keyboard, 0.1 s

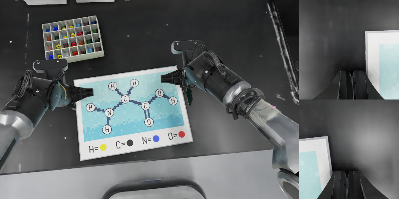R 133 616 240, 3 96 27, 99 -6 10, 0. L -213 618 179, -7 97 25, 99 4 13, 0. Camera 632, 4 96 27, 100 -4 0

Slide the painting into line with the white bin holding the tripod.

R> r7 s1 L> a3 r7 s1
